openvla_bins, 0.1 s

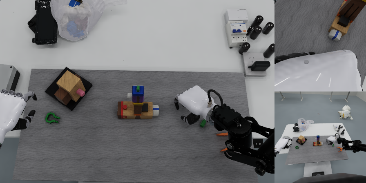R 140 71 919, -52 45 73, -43 -87 23, 24, tips -56 114 185, -63 163 203, -63 120 151, -83 124 141, -103 129 132. L -303 42 820, 50 -9 86, 19 -96 -21, 29, tips 36 113 188, 39 179 198, 43 127 147, 64 131 139, 85 135 132. Camera 977, 0 -36 -93

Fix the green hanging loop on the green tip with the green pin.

136 130 129 133 131 114 64 128 128 128 128 128 128 128 128 128 128 128 128 128 128 128 128 128 128 128 128 128 95 128 128 128 128 128 128 128 128 128 128 128 128 128 128 128
